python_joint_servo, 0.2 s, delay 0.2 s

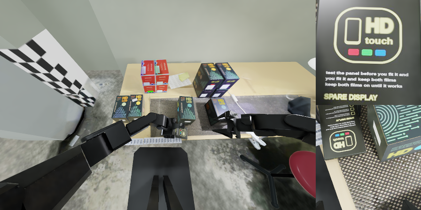R joints -18 78 61 -112 -41 25 12, 357 -271 173, 22 61 -76, 94 -34 0, 59. L joints 22 -12 -63 78 15 -43 -41, 366 -82 16, -9 -55 -83, -99 16 0, 80. Torso joints 13. Base. Camera 217 26 627, 50 1 -87, 1 -100 0
right.servo_j([-0.313, 1.364, 1.066, -1.951, -0.715, 0.445, 0.217])
right.gripper.move(0.059)
left.servo_j([0.383, -0.214, -1.099, 1.364, 0.263, -0.743, -0.714])
left.gripper.move(0.080)
torso.move(0.013)
base.move(0.000, 0.000, 0.000)

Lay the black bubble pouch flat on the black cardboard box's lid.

right.gripper.move(0.060)
left.servo_j([0.383, -0.217, -1.095, 1.406, 0.319, -0.742, -0.808])
left.gripper.move(0.065)
